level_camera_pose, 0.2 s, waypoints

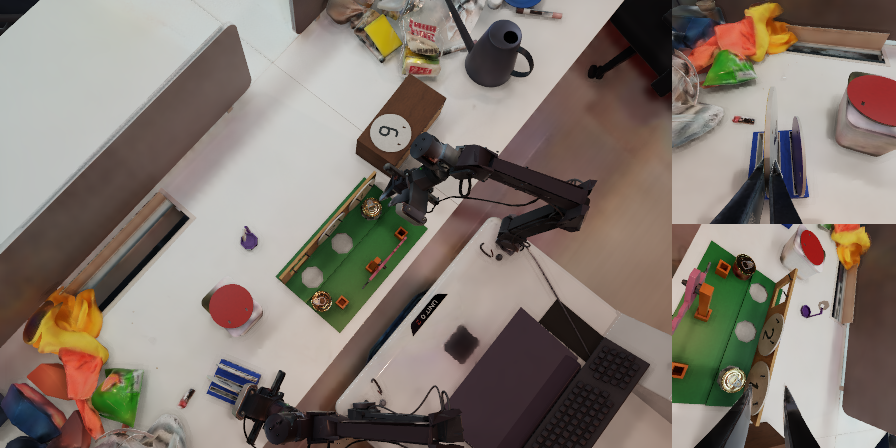R 123 1235 365, -66 71 -25, -74 -58 33, 25. L -218 1349 -79, -81 48 35, 41 2 91, 4. Camera 1498, 0 97 24, 100 0 0
R531809341434571475426442533025 L445837230419548535541502591004

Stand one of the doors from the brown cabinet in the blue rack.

L445840230419549533539501592000
